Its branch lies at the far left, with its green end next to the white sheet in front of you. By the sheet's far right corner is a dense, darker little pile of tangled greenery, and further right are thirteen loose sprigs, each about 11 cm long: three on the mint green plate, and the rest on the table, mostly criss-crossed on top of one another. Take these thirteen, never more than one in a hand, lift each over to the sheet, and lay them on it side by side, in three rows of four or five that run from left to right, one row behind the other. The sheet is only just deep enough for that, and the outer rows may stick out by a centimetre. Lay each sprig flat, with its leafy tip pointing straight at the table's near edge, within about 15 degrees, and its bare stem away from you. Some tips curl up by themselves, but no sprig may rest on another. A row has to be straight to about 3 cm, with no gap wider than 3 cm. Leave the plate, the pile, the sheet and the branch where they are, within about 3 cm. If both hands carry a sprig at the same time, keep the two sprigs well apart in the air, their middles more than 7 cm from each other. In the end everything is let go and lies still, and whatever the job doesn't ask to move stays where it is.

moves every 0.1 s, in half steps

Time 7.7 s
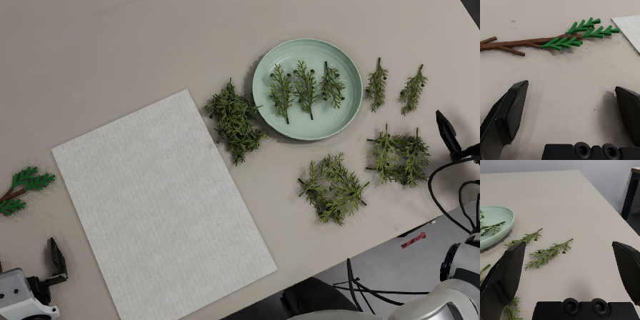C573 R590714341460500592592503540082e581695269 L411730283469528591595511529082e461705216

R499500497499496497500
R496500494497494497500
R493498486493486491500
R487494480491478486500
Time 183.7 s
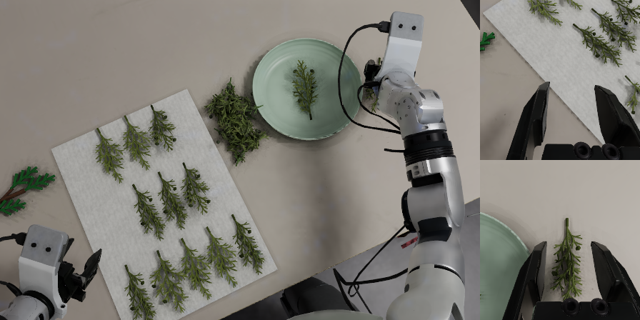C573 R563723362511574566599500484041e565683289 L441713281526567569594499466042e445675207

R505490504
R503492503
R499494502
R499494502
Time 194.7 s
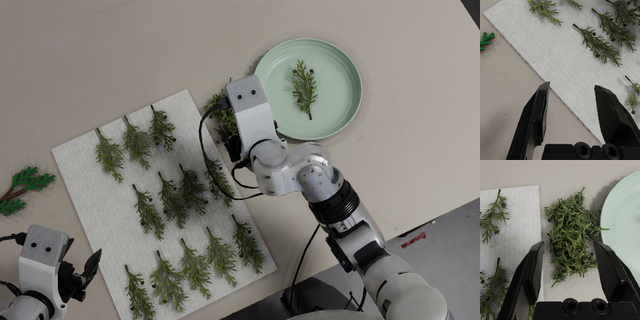C573 R500711333472568567593503536047e543697281 L441713281526567569594499466042e445675207

R558496555498512506500
R557498551498510506500
R560500550499510504500
R559500547499512504500
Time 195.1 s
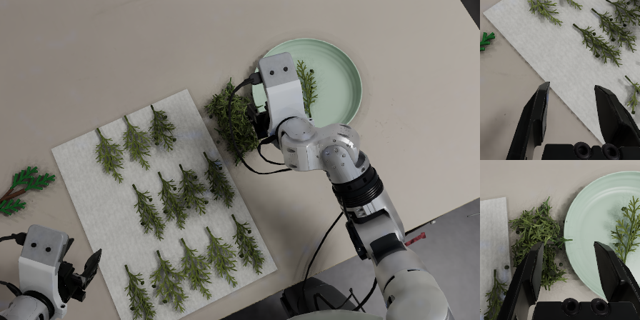C573 R510712341475569568595505530047e549695284 L441713281526567569594499466042e445675207

R559512541496510500500
R557516536496510500500
R548516530496510499500
R541516523496508499500
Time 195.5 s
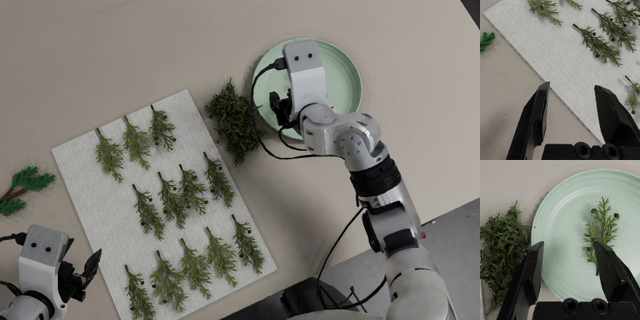C573 R519715346478571567597505525047e554693285 L441713281526567569594499466042e445675207

R538516519497506497500
R536514517498506495500
R527512513498506495500
R523510511500504496500
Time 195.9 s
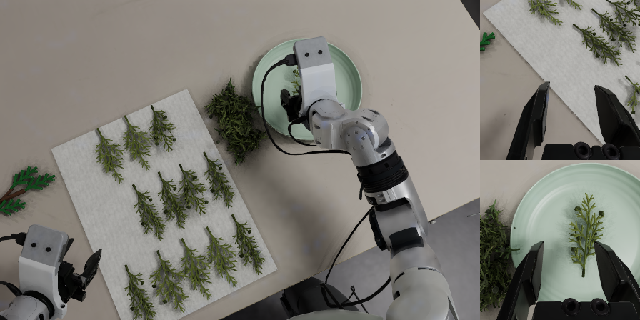C573 R524718348482573566597503523047e556692286 L441713281526567569594499466042e445675207

R522506511
R522502511501504496500
R522502511
R520502510
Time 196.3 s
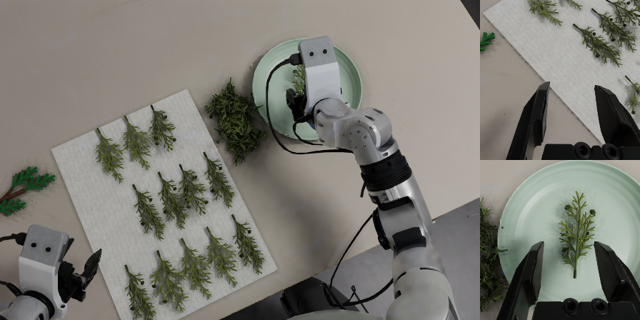C573 R527719349484574566597502522047e557692286 L441713281526567569594499466042e445675207

R518500509501504498500
R516500509
R514500508
R512496509
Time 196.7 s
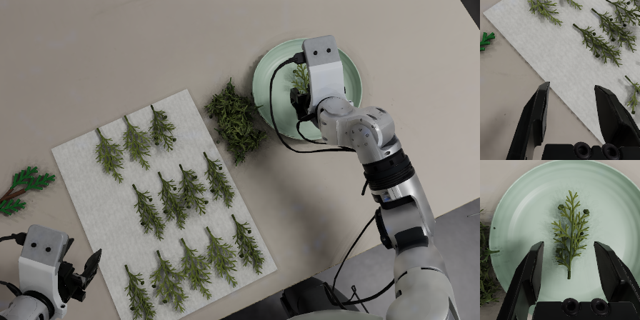C573 R528720350484574565598501522047e558691286 L441713281526567569594499466042e445675207

R508496507
R509494506
R506492507
R506492507
R506492507
R507494505
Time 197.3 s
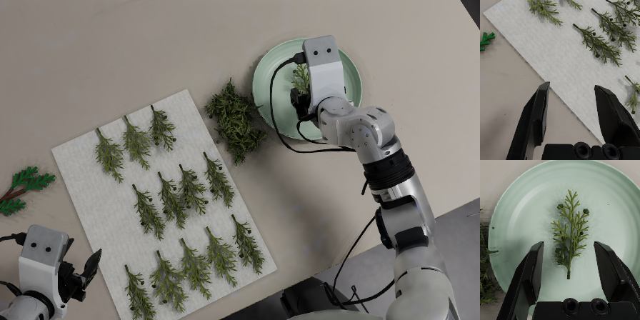C573 R528721350484574565598501522047e558691286 L441713281526567569594499466042e445675207

R506492507
R504494506
R505494504
R505494504
R505494504
R503494503
R503494503
R503494503
R503496503
R503496503
R503496503
R503496503
R503496503
R501496503
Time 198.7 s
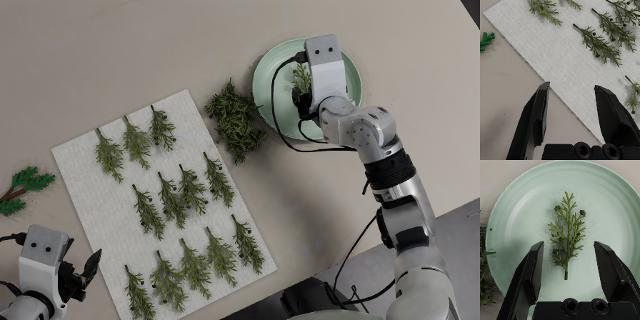C573 R529720350485574566598501521047e558691286 L441713281526567569594499466042e445675207

R501496503
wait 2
R499508502
R499516504501502498500
R499528504
R496540499
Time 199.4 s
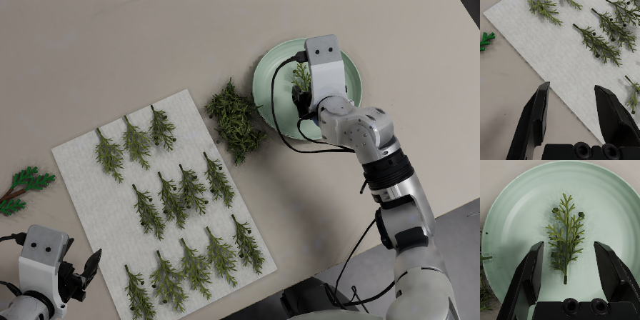C573 R529721351486573567598501520047e558691286 L441713281526567569594499466042e445675207

R497542497
R497542497
R499536497
R499532497
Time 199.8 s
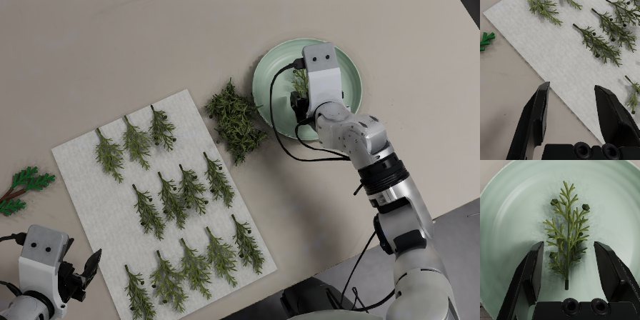C573 R529728351486573567598500519047e558693285 L441713281526567569594499466042e445675207

R499526497
R498522495
R498516495498500499460
R498512495498500499460
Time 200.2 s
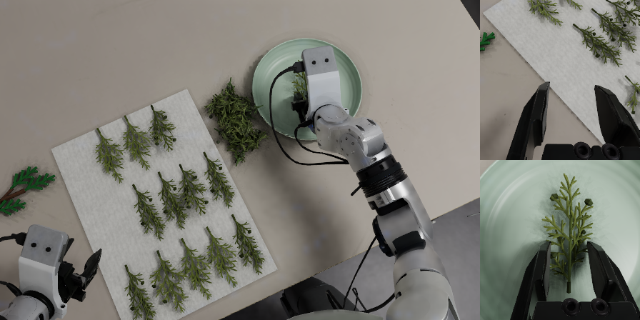C573 R529730351487573567598501519029e558693284 L441713281526567569594499466042e445675207

R498508495498500499467
R499510493496500499476
R498510495496498499476
R498510495496498499476
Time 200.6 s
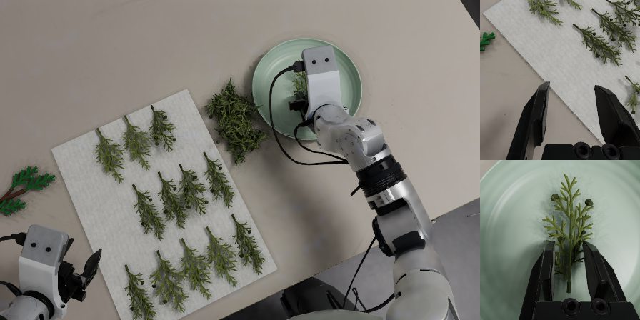C573 R529730352487573567598501519025e558693285 L441713281526567569594499466042e445675207

R499496493
R499484493
R499468493
R496454499
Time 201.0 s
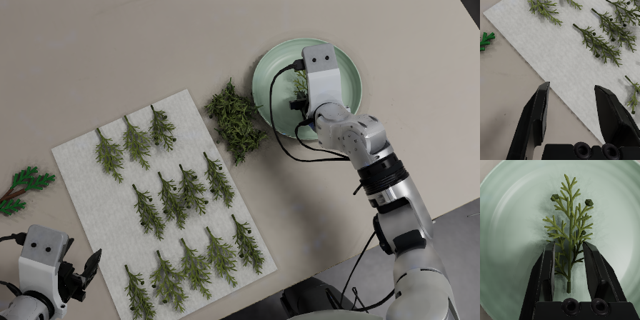C573 R529727351487574566598500519025e558693285 L441713281526567569594499466042e445675207

R494452500501496503490
R489456496501492503490
R481466493504480501490
R470472488504470501490
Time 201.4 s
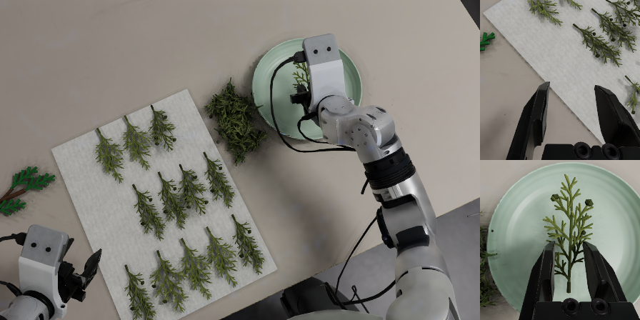C573 R528719351483573566597500525025e559690287 L441713281526567569594499466042e445675207

R462476483504462501490
R454478475503456503490
R452478468503452503490
R451478466503452503490
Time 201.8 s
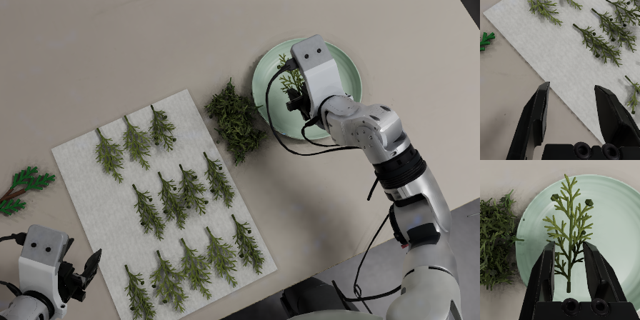C573 R522715347465571562588501548025e563688287 L441713281526567569594499466042e445675207

R452480464504452501490
R453480462504452501490
R454484458502454501490
R457486457502454501490
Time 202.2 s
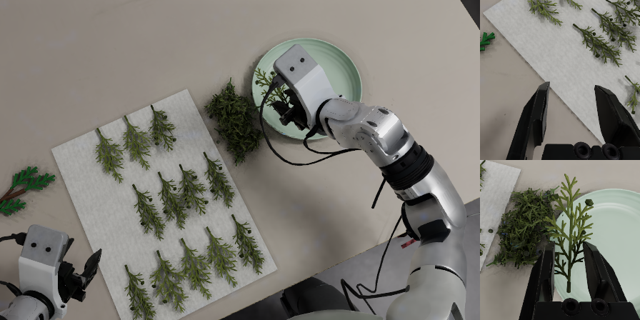C573 R514712340448569550570501571025e566684288 L441713281526567569594499466042e445675207

R459492451500454500490 L508498501500502500500
R463494453501454498490 L516498504500506500500
R461496448501454498490 L536496508498516499500
R465496447501456498490 L551494512496524499500
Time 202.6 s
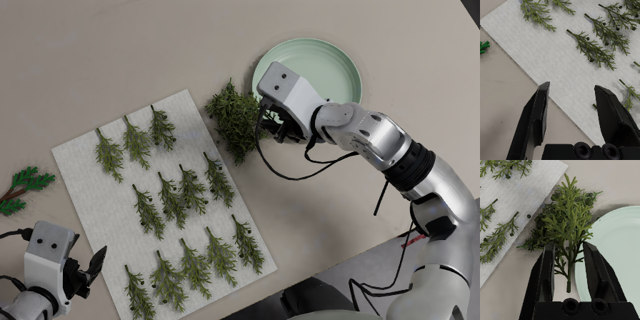C573 R507711332437570534548500588025e568681289 L445711283530567568592500460042e444675208

R466500444501456498490 L569496510494534498500
R468500444501454498490 L578496510494538500500
R473502444501454498490 L581498507494540500512
R474502442499456497490 L584498505494540500512
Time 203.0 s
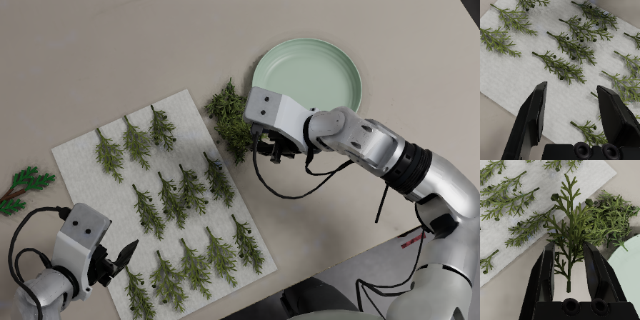C573 R503711323431570518525500597025e568679290 L456709285542567561582500443046e443675213

R475502443499456497490 L583500503494538500507
R477502444499456497490 L584498501496538500500
R480502442501456498490 L576498498496536500500
R482504441501456498490 L570498498495532502500
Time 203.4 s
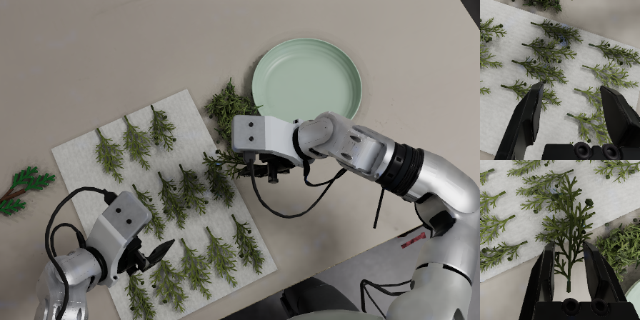C573 R498711311430572496495501600025e567677291 L472706287556568548565500424052e442676220

R482502441501456498490 L560500496495528502500
R485502445501458498490 L552500495495524502500
R489500463500472500490 L532502495497516501500
R489502468498476499490 L525502497497512501500
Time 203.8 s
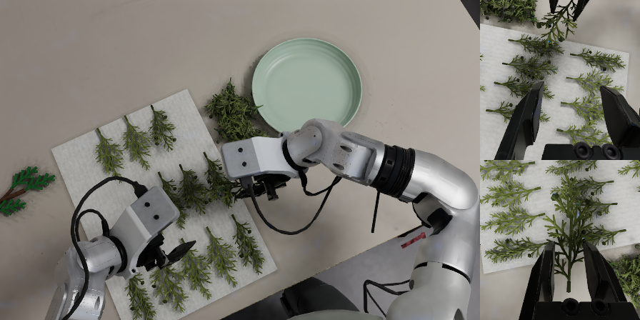C573 R496712302434573481473501596025e566676291 L479705287561569540555499417052e443677225

R490500470500478500490 L520502497497510501500
R491498475500480500490 L520500499500510500500
R494500478500482500490 L514502497500506500500
R493498480500484500490 L512500498
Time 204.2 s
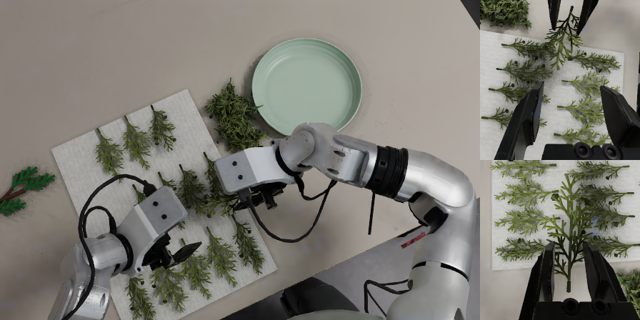C573 R495712297437573473462501593025e565676292 L481705287562569537552499415052e443677227

R494498483500486500490 L511498500500504500500
R494498489499490502490 L508500501
R494498487499490502490 L506500500
R494498487499490502490 L504502500
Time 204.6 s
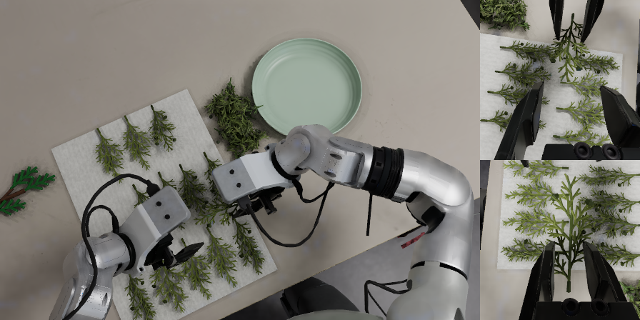C573 R495712294440573468455502589025e564676292 L482705287562570536551499414052e443677227

R495498491500492500490 L504500500
R495498491500492500490 L504500501
R495498496 L504500501
R496498499 L504500501
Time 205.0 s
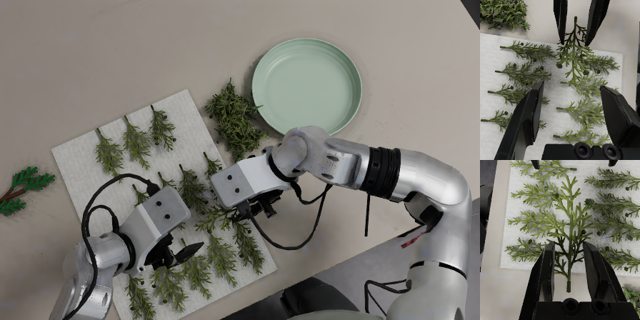C573 R495712293442573465451502587025e563676292 L482705287562570536551499414052e443677227

R496496500 L504502500
R497496501 L504500500
R497496503
R497498503
R497498503
R497498503
R497498503
R497498503
R497498503
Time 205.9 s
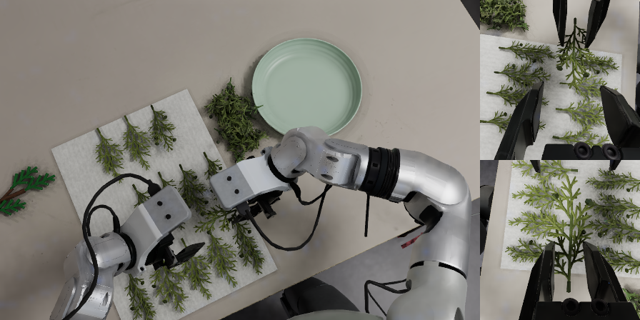C573 R495712292442573465450502587025e563676293 L483705287562569536551499414052e443677228

R497498503
R499496504
R499498504
R499496504
R497496501
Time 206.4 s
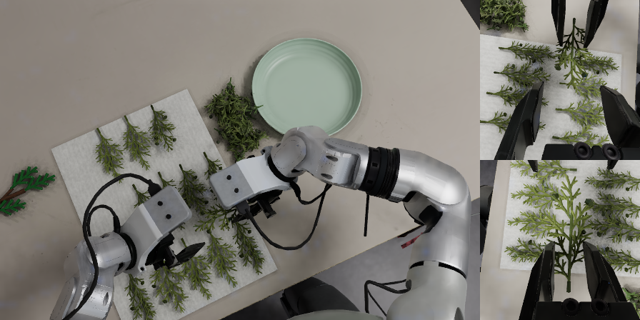C573 R494712293442573465451502587025e563676293 L483705286562569536550499414052e443677228

R497496501
R497496501
R497496501
R497496501
R497496501
R497496501
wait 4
L505508504
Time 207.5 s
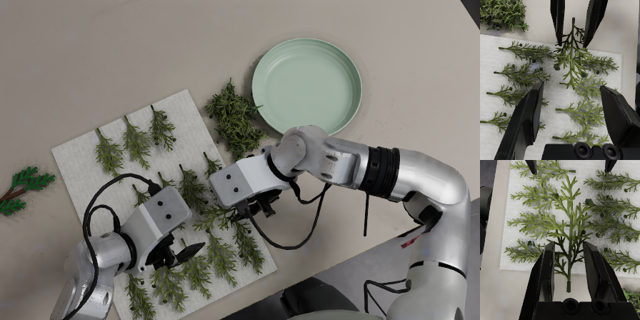C573 R494712293441573465451502587025e563676293 L483705286563569536550499414053e443678228

L510516506
L515524510
L515528510500500500500
L517530511
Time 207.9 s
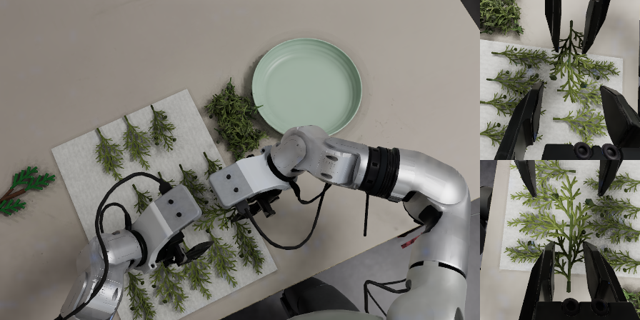C573 R494712293441573465451502587025e563676293 L486709288564569535549499413053e444680230

L515528512
L515524510
L513520510
L510514508
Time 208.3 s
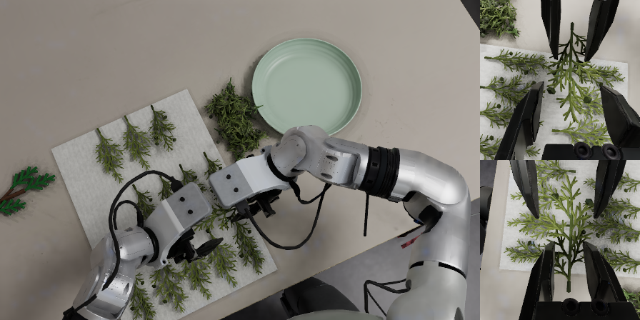C573 R494712293441573465451502587025e563676293 L490713289564569535549498413053e445683232

L504512506
L500506504499500502460
L499504502499500502460
L499502502500500500460
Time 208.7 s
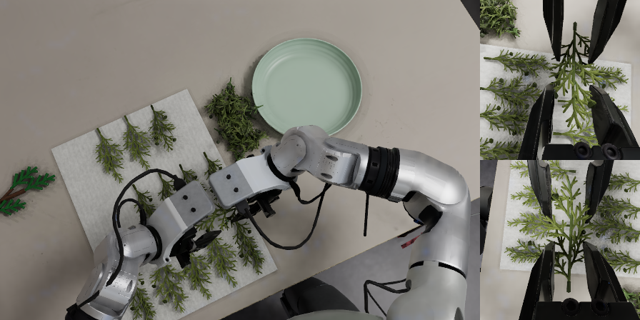C573 R494712293441573465451502587025e563676293 L490714290563569535549499413031e446684233

L500502500500500500469
L500502500500500500469
L500502500500500500469
R500500500502500501523
R500500500500500500523
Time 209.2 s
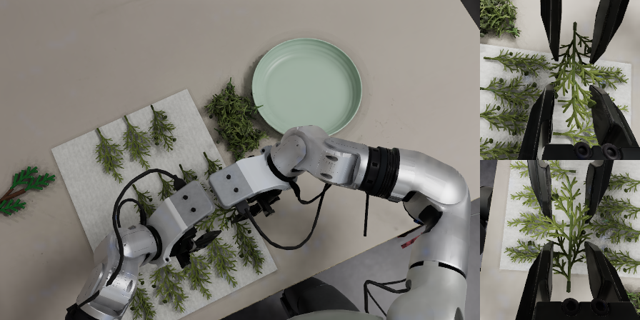C573 R494712293441573465451502587036e563676293 L490714290563569535549498413031e446684233

R500500500500498500519
hold
hold
hold
